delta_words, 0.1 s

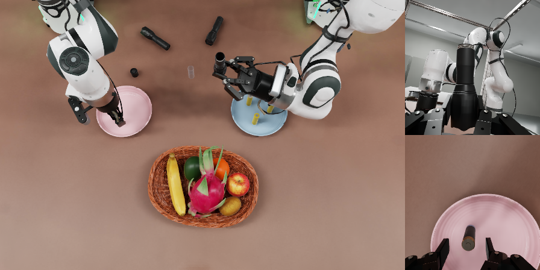R -305 980 410, 0 100 1, -55 0 84, 56. L 34 776 470, -91 -35 22, 30 -16 94, 37. Camera 1050, -2 94 33, 100 2 0

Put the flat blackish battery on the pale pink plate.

R left 2 up 4 away 1 tipaway 0 open 2 L right 0 tipaway 0 close 37
